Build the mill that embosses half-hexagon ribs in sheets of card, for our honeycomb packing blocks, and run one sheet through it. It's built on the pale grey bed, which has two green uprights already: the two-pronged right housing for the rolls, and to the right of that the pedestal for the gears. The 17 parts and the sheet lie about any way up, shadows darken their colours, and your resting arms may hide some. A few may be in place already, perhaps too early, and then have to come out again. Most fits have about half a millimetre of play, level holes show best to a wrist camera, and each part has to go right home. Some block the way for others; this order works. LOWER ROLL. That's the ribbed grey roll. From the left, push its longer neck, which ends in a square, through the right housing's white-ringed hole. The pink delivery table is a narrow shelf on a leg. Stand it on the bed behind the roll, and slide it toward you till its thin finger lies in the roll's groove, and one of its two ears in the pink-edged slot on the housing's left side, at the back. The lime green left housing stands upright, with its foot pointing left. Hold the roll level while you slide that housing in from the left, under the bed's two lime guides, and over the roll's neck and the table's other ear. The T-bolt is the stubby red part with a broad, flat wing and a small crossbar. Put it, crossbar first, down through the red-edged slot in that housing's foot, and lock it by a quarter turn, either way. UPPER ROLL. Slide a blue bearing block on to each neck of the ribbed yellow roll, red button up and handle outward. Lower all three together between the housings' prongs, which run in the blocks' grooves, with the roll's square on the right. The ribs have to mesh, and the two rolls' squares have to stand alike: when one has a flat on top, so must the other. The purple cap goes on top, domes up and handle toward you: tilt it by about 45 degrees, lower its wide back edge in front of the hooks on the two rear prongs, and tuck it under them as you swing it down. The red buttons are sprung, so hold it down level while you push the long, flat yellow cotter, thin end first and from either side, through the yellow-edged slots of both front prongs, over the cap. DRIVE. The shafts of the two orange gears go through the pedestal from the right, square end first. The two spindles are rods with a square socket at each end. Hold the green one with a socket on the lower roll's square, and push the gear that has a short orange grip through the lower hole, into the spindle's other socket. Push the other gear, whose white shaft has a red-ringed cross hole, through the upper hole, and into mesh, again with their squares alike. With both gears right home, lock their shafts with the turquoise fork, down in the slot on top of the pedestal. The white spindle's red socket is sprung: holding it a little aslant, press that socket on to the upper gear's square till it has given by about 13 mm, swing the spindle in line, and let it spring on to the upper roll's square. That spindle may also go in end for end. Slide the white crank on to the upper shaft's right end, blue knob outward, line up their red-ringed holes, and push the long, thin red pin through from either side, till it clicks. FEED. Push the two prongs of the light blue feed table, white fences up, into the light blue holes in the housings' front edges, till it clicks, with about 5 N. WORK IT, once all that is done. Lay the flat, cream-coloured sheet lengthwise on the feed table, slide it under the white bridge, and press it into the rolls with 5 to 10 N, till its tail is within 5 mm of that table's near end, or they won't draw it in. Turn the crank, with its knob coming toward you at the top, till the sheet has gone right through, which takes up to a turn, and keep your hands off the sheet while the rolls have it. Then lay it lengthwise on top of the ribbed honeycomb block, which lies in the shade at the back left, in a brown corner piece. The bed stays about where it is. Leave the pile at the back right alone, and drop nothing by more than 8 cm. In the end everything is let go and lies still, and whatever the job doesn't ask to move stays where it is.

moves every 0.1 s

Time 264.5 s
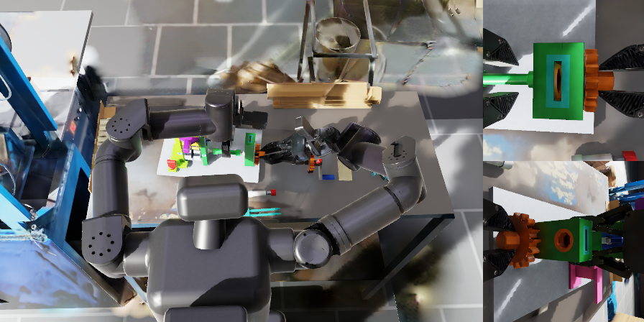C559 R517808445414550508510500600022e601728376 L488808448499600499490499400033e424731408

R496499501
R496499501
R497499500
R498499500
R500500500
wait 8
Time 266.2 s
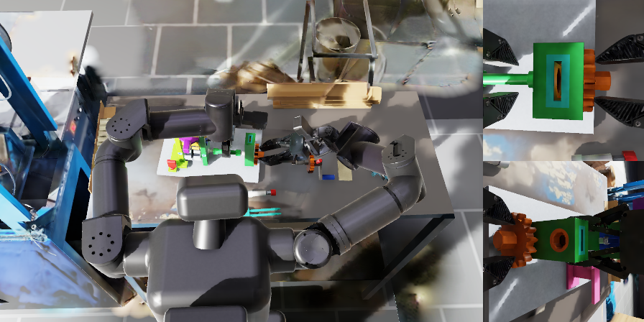C559 R516807445413549508510500600040e601728377 L488808448499600499490499400033e424731408

R501502500
R502503500
R502502500
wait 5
R508496499 L500491500
R516491498 L500482501
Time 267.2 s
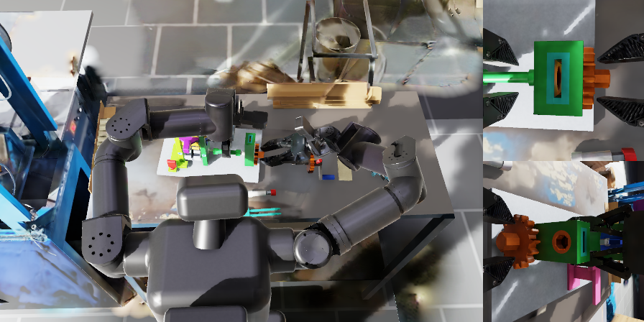C559 R518807444413549508509500600041e602728375 L488806447499600498490498401033e424729408

R527487499500500498500 L500471503
R533486499501499497500 L500465503
R534486501501498497500 L500463503
R535491501501498496528 L500463503
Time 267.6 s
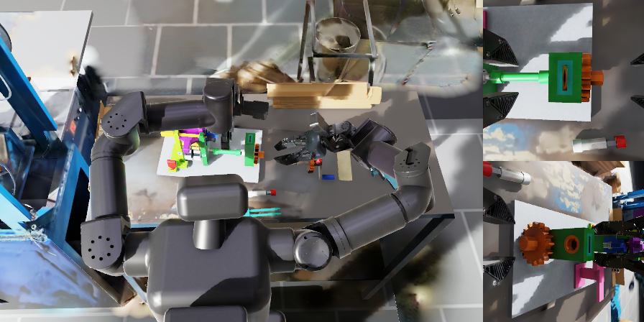C559 R530803443415553505506500600044e605727370 L488793447499600497490497401033e424721407

R537496500501498496528 L500462503
R538498500501498496521 L500462504
R524498501501499497508 L500475504
R523498501501499497526 L499477503
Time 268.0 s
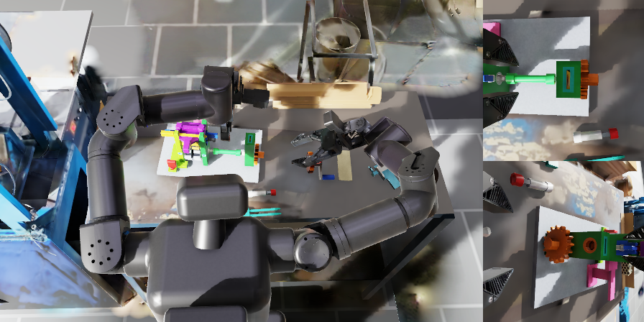C559 R543802442418558502503500600071e606727367 L488782448499600498490498401033e424713406

R530498498501498497525 L499472501
R538499499501498496519 L500465503
R524499500501499497507 L500477503
R524500501501499497500 L499482503
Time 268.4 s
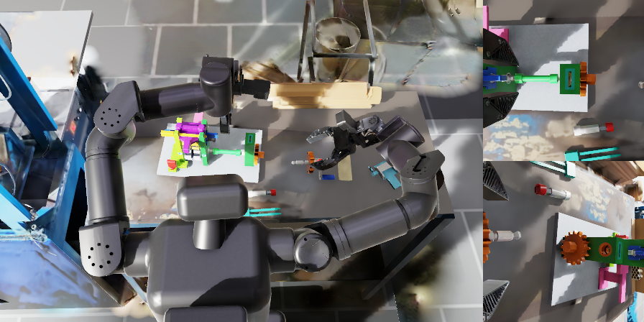C559 R554802441421561500499499600093e607727365 L488772448499600498490498401033e425707404

R528500499501498497500 L499483502
R529502500501499497500 L499481503
R522501499501499497500 L499485502e502484493
R512501499 L499491501e502487494
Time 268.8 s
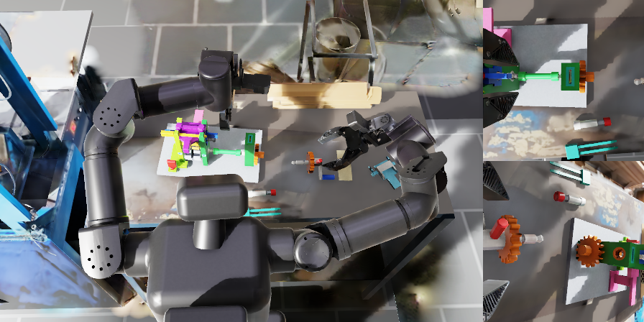C559 R564803440424565499497498600093e607728366 L488766447500600497490497401033e425703402

R504505500500499499500 L498491504
R500510500500498499500 L499492503
R499512499 L500493502
R499510499500499499500 L500494501
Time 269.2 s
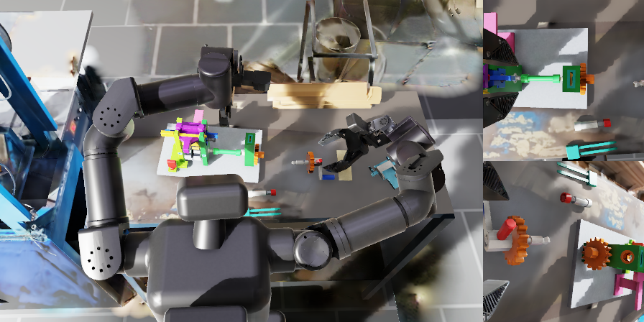C559 R565806440425566498496498600093e606729367 L488763448499600498490498401033e426701401

R500506500 L499496501
R497504500 L499498502
R495504501 L499499502e501493497
R493505500 Le501493496
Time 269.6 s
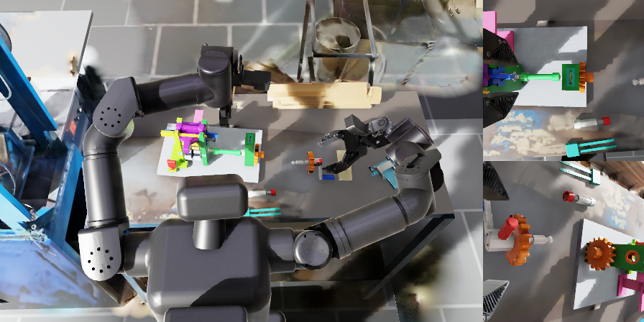C559 R564808440425566498496498600093e606729368 L488763447500600497490497401033e426700400

R493505499 L498497503
R495503499 L499499502
R497501499
R498500500
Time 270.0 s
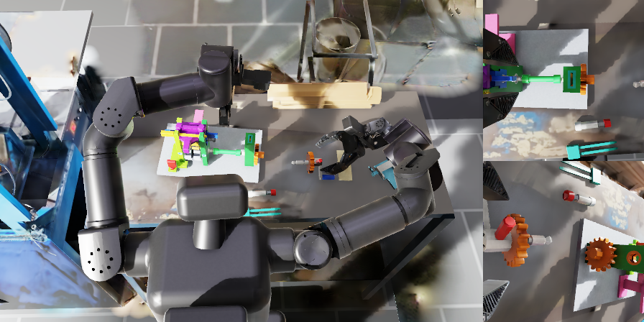C559 R563809440425566498495498600093e606730369 L488763448499600498490498401033e426699400

hold
hold
hold
R496502500
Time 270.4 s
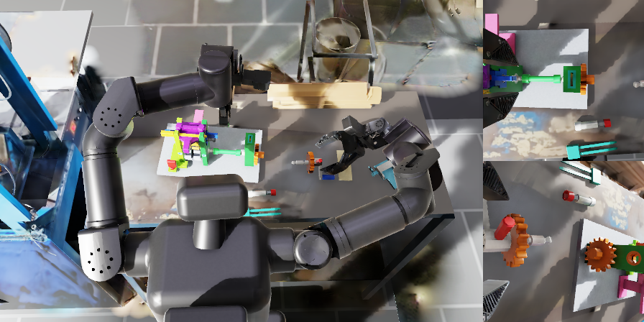C559 R563810440425566498495498600093e605730369 L488763448499600498490498400033e426699400

R494504500
R490508498500500499500
R489509498
R492505499
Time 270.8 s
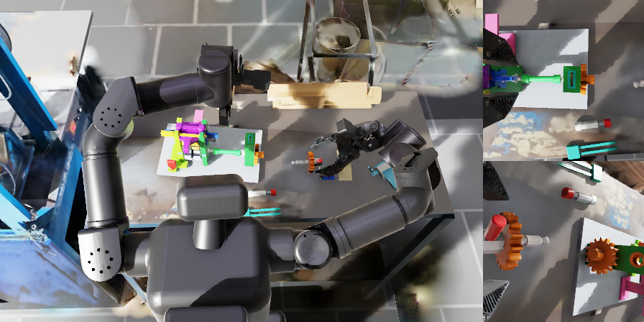C559 R559812440425567498496497600093e605730369 L488763448499600499490498401033e426699400

R494504500
R494506500
R494506499
R495506499
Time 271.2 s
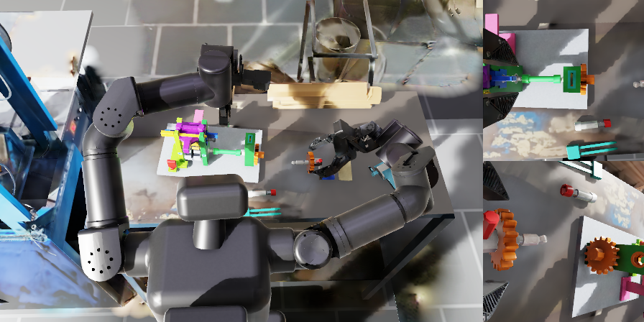C559 R557814440426567499496497600093e605730370 L488763448499600499490498400033e426699400

R495505499
R494506499
R495504499
R498502499500499500467
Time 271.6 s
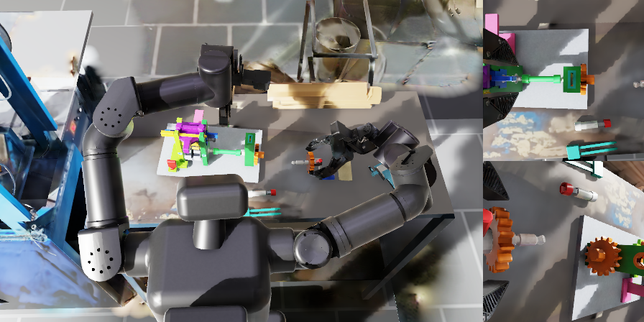C559 R555816440426567498495497600091e604730371 L488763448499600499490498400033e426699400

R500501499500499500467
R500501500500500500473
R500500500500500500487
R500500500500500500487
R500500500500500500487
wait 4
R500491500
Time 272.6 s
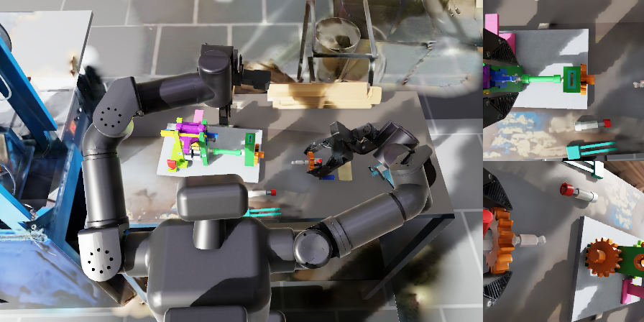C559 R555816440426567498495498600074e604730371 L488763448499600499490498400033e426699400

R499482500
R487469503495502499490
R474463505490504499490
R463460506488504499490
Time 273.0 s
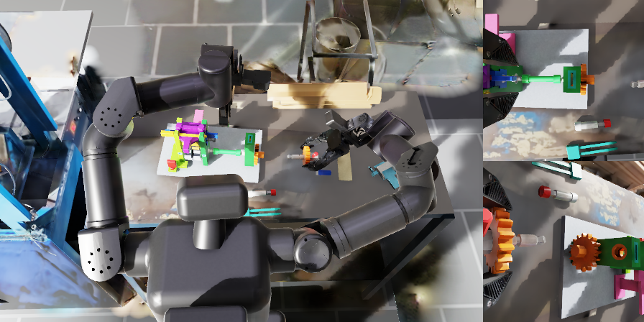C559 R549806440426567494500510600074e604724370 L488763448499600499490498400033e426699400

R462465505485504499490
R461468504484504498490
R461471504484504498490
R468479503489502499490
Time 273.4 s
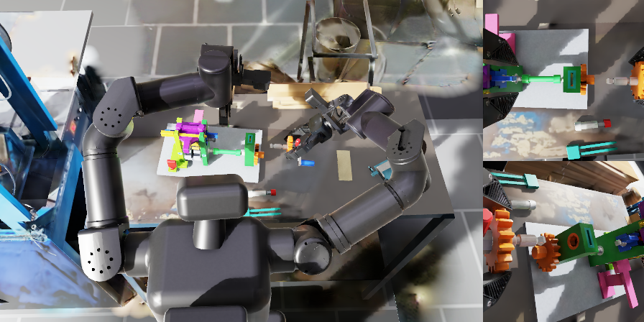C559 R534794442427566483507532594074e598715376 L488763448499600499490498400033e426699400

R479488503494501499490
R487494502496501499490
R489495502
R491495502498501499490
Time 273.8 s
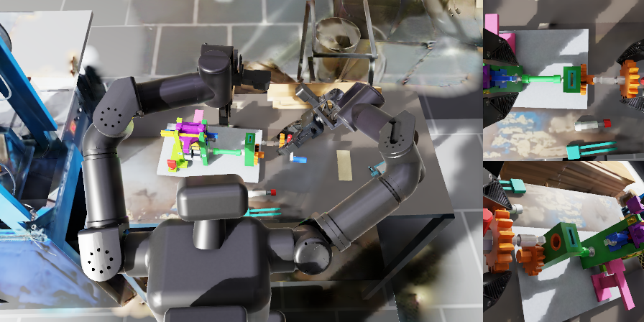C559 R528792442427566480509538592074e595712380 L488763448499600499490498400033e426699400

R493496501
R493499501
R494502501
R494504501
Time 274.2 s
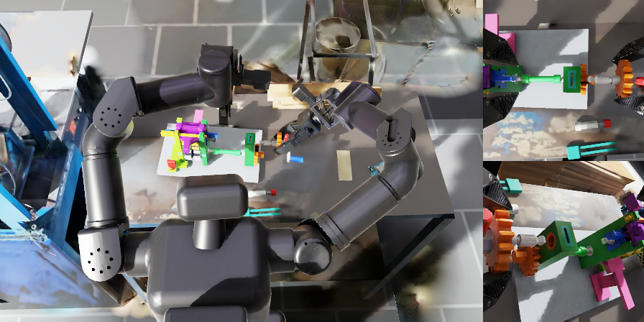C559 R526792443428566480510538592074e594711381 L488763448499600499490498400033e426699400

R495504500
R497502500
R498500501
R498499501
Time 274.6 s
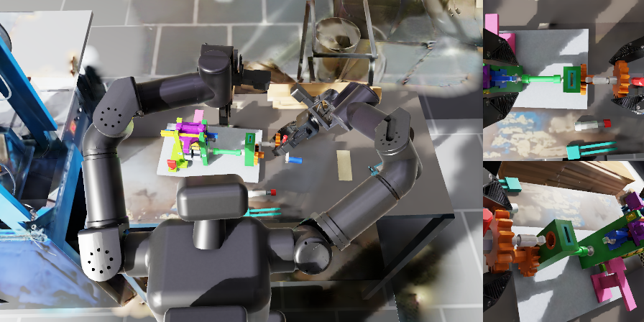C559 R525793442428566480510539592074e593712382 L488763448499600499490498400033e426699400

R499499501
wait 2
R500498501
R500498501502499501490
R498498501
R497499500
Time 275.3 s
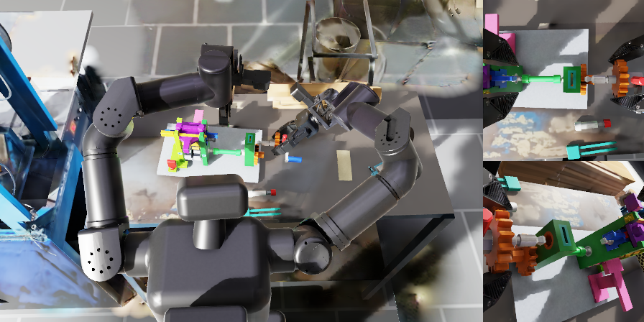C559 R525793443427566481509537593074e593712382 L488763448499600499490498400033e426699400

R495500500
R495500500
R495500499
R495501499
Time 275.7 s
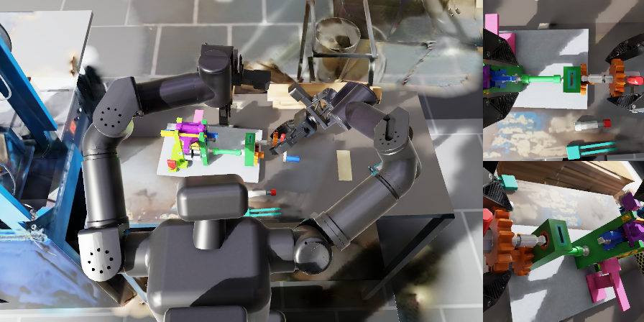C559 R523792443427566481509537593074e593711382 L488763448499600499490498400033e426699400

R493501499
R492501499
R494499499
R493498500
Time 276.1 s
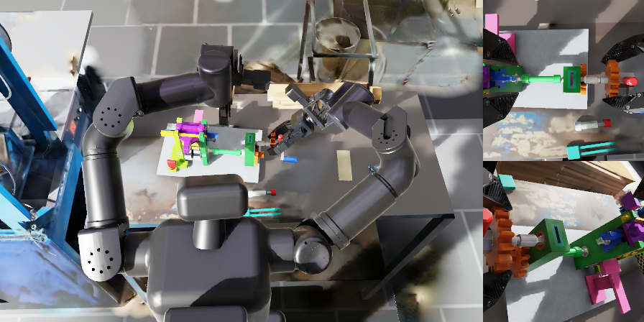C559 R521793443427566480509537592074e592711383 L488763448499600499490498400033e426699400

R492499501
R492499501
R493499501
R492499500
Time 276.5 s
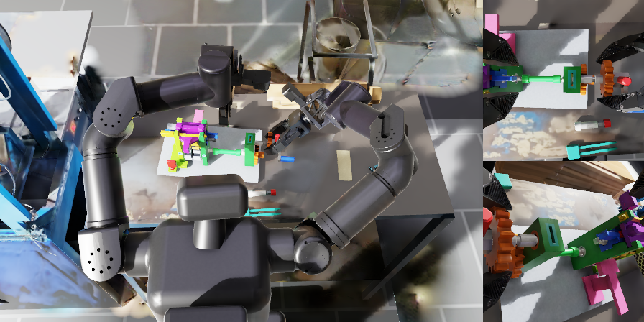C559 R519793443427566480509537592074e591711384 L488763448499600499490498400033e426699400

R492499500
R492498501
R492499501
R493499501
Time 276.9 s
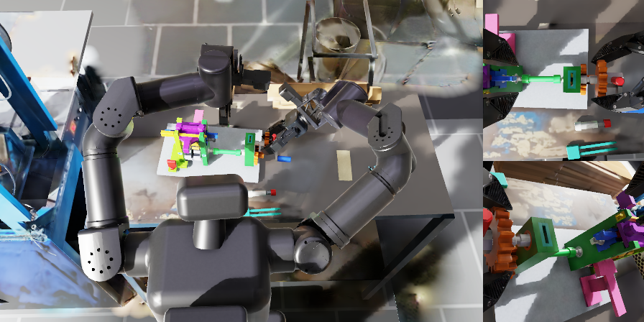C559 R516793444427566480509537592074e590711385 L488763448499600499490498400033e426699400

R493498501
R492498501
R492499501
R492499501
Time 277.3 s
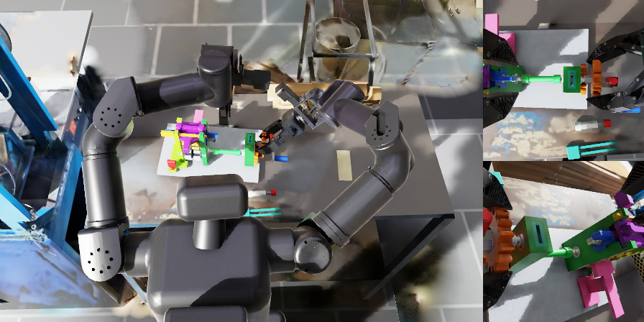C559 R514793444427566480509537592074e589710386 L488763448499600499490498400033e426699400

R491498501
R492498501
R493498501
R492499501
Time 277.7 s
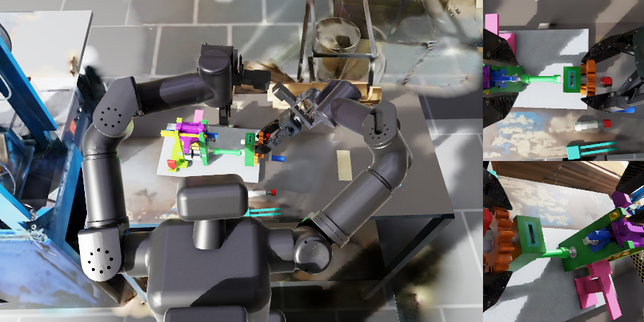C559 R511793444427566480509537592074e588710387 L488763448499600499490498400033e426699400

R493499501
R494498500
R495498500
R494498501
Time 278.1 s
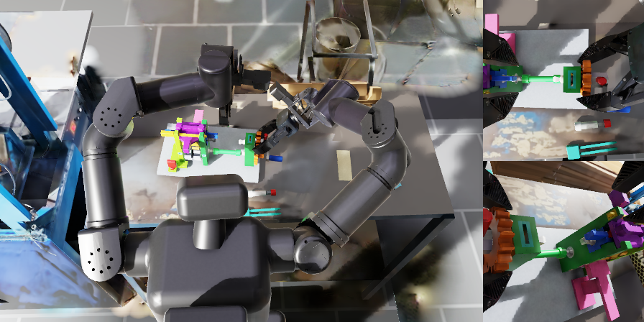C559 R509793444427566480509537592074e587710387 L488763448499600499490498400033e426699400

R494499501
R496499501
R497498500
R497498500
R497498500
R497498500
R497498500
R497498500
R497498500
R499499500
R500499500
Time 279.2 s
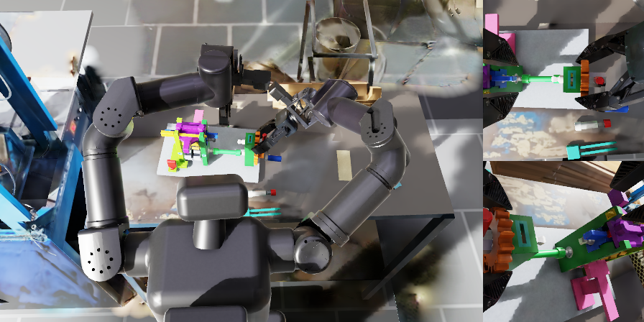C559 R509793444427566480509537592074e587710388 L488763448499600499490498400033e426699400

R499499500500500500520
R499499500500500500520
R500500500500500500517
R500500500500500500508
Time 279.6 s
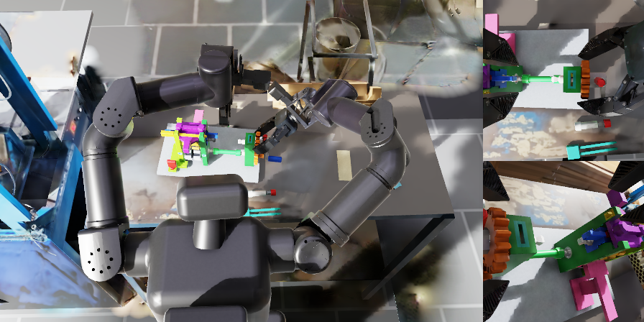C559 R508793444427566480509537592093e586710388 L488763448499600499490498400033e426699400

hold
hold
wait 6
R507494502 L496493500
R514488504 L492486500
